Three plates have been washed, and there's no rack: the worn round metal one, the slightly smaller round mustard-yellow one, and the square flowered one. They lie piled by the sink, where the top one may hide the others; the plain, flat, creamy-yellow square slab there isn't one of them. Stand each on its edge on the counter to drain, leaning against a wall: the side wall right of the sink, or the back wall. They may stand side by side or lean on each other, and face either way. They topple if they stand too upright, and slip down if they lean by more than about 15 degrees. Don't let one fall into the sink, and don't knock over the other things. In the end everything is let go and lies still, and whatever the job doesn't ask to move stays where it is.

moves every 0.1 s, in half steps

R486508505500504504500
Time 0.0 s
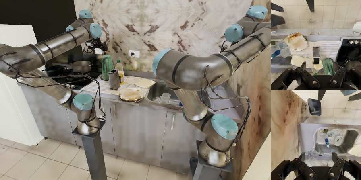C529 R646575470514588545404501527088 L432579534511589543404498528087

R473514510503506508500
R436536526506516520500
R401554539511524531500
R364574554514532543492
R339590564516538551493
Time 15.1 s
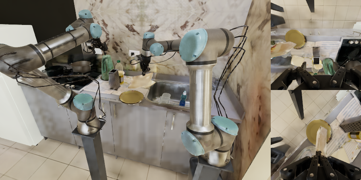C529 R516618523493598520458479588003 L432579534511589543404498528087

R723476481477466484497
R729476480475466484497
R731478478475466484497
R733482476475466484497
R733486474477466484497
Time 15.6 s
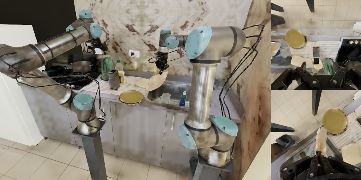C529 R550614521499600507442494581003 L432579534511589543404498528087

R732488472479466484497
R732492470479466484497
R732496468481466484497
R732500466481466484497
R732504464482468481497
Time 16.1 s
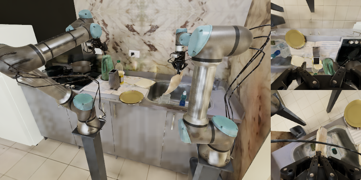C529 R585613517507600496428508569003 L432579534511589543404498528087

R732510462482468481497
R729514460484468481497
R729518458484468481497
R729522458486470483497
R729524456488470483497
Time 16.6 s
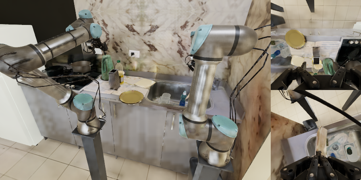C529 R623616512519598490418521554003 L432579534511589543404498528087

R731526456488470483497
R731528454490470483497
R729528454490470481497
R727530454490470481497
R723530454488472481497
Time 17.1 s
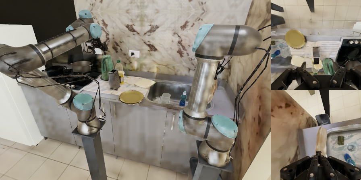C529 R654619506528595489414530541003 L432579534511589543404498528087

R701528458489474485497
R681526462491476487497
R640520470493482489497
R604516477495486492497
R567510484495492494497
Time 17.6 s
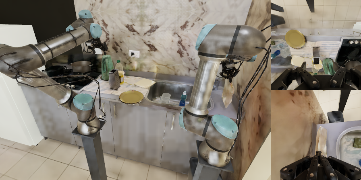C529 R683623501537592489412539528003 L432579534511589543404498528087

R539506491498496496497
R520504494
R510504497
R504502498
hold
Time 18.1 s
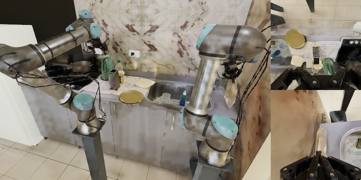C529 R687624500538592489412540527003 L432579534511589543404498528087

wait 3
R506504497
R512508497
R527520492
R541530488
R543536486
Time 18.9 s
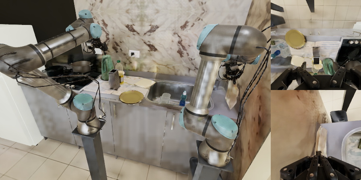C529 R690626499539592488412540527003 L432579534511589543404498528087

R539538489
R529534491
R520532494
R512524497
R506520499
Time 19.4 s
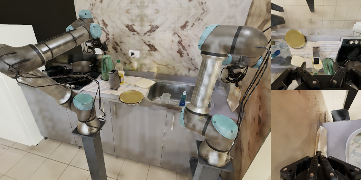C529 R694630498539591489413541527003 L432579534511589543404498528087

R502516498
R500514498
R498514496
R496514496
R496514496
R494514497
R494514497
R494514497
R494514497
R494514497
R494514497
R494514497
R494514497
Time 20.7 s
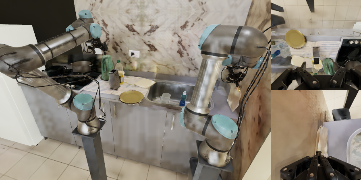C529 R695630498540591489413541527003 L432579534511589543404498528087

R494514497498500504519
R494514497498498504519
R494514497498500504519
R494514497498500504519
R498510498498500502514
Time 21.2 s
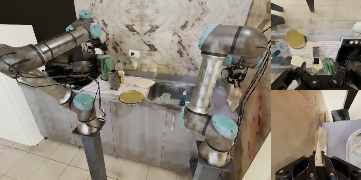C529 R694632497538592489412540526022 L432579534511589543404498528087

R500506500
hold
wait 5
R502496502
R504496500
R504484500
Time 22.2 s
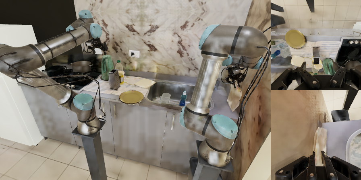C529 R694632497538592488412540526022 L432579534511589543404498528087

R504476500
R500462500
R498450500
R496452500
R496458500
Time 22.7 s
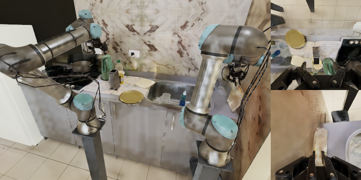C529 R695627497538592488412540526022 L432579534511589543404498528087

R496470500
R496480500
R496488502
R498492502
R498496502
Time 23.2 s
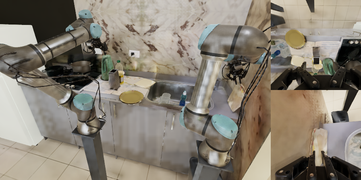C529 R694624497538592488412540526022 L432579534511589543404498528087

hold
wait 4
R490494503
R480488504
R451470512
R423454519502502502500
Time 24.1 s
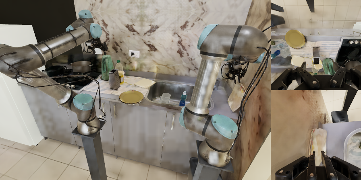C529 R692623498538592488412540526022 L432579534511589543404498528087

R378454523509512513500
R339460524516520523500
R305472521525530534500
R285482521530538542500
R273490518532542545506
